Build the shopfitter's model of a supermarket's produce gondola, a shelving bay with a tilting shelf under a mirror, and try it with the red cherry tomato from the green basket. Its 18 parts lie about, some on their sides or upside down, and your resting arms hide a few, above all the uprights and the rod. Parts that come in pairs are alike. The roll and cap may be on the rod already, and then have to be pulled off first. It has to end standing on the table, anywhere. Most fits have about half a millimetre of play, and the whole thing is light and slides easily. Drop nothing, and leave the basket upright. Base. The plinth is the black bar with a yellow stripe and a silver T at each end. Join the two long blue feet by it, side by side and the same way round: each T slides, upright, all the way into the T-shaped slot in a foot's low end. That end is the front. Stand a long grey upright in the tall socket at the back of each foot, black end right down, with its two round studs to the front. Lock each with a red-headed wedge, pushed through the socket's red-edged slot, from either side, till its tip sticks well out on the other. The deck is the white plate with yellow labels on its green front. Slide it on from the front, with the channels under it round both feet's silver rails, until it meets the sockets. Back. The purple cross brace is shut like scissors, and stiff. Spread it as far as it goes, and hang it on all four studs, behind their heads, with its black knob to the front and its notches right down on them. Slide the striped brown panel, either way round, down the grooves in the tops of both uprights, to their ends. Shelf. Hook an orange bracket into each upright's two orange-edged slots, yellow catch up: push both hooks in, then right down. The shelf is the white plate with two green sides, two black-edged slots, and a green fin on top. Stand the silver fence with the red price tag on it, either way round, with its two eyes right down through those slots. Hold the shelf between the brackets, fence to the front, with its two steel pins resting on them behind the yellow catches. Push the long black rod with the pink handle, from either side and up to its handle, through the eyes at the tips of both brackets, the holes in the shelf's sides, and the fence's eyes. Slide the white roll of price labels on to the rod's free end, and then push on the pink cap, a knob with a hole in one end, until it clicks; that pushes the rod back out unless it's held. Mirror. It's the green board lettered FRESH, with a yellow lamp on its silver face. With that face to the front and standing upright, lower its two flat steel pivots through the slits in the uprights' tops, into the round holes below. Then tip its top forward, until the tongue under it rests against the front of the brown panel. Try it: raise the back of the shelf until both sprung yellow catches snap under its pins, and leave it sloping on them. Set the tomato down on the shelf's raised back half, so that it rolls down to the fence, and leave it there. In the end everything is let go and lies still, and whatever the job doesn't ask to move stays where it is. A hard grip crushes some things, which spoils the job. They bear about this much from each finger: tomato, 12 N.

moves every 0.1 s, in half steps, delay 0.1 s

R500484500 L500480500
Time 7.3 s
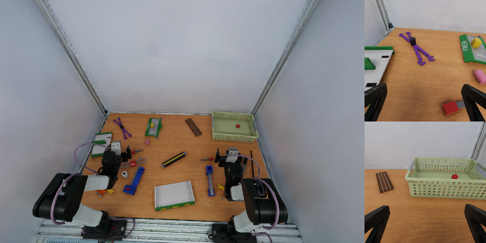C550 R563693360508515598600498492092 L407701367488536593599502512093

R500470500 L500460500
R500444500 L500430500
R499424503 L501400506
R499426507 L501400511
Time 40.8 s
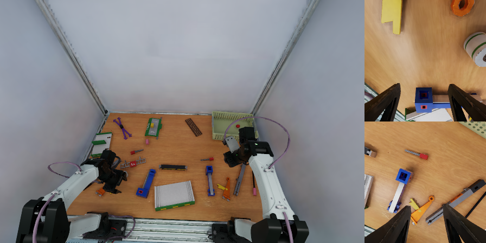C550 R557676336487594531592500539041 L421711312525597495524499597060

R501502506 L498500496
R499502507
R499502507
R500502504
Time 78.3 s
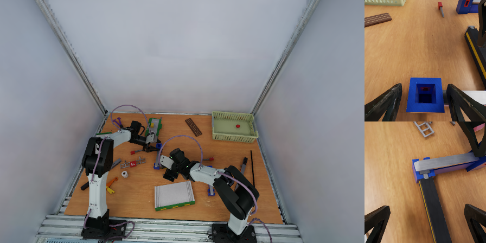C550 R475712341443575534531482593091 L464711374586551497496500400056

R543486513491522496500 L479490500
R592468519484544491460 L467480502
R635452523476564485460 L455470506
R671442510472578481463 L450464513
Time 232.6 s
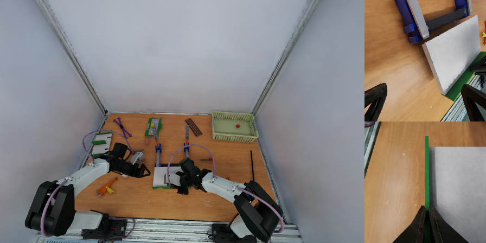C550 R483709311434575499498500600005 L448705328565576505572440466092

R503506496
R504506498
R505506502
R506506506
R505506509
R504506512
R502506512
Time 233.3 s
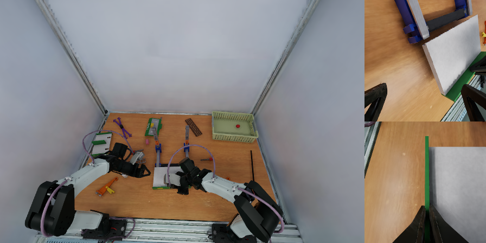C550 R484709311434575499497499600005 L448705328565576505572440466092

R501506515
R499508514
R498508513
R495508512
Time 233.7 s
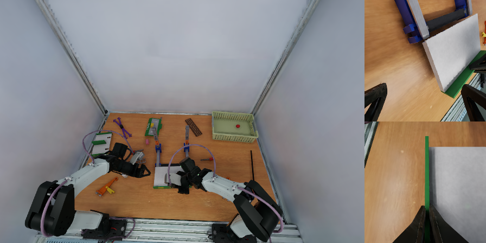C550 R485710312435576499497499600005 L448705328565576505572440466092

R494506510
R494506510
R492506511
R492506511
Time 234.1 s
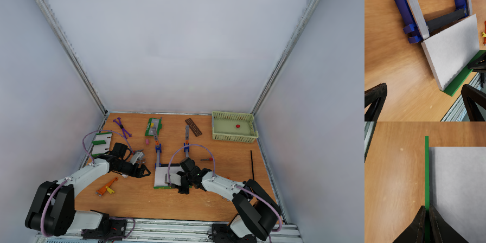C550 R485711312435576498497500600005 L448705328565576505572440466092

R492504511
R493502513
R493500513
R491500514
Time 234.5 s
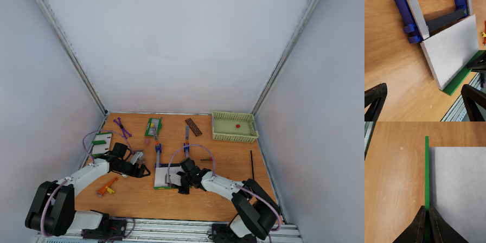C550 R485711312436576498497500600005 L448705328565576505572440466092

R491498509
R490494510
R490492507
R492492506
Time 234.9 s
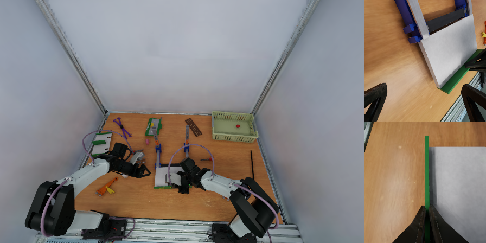C550 R485712313435576498497501600005 L448705328565576505572440466092

R494492506
R496492505
R496492505
R496492505
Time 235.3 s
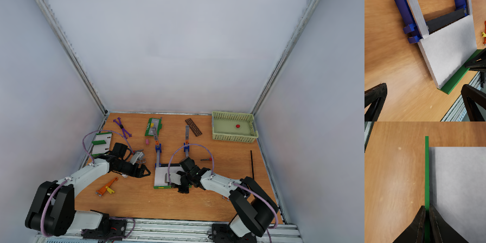C550 R484712313435576497497501600005 L448705328565576505572440466092

R497494504
R497496504
R497496504
R497496504
R497496504
R497496504
R499496503
R499496503
R499498503
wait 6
R501500493
R501500486500500500495
R503502485
R503498485
R504494482
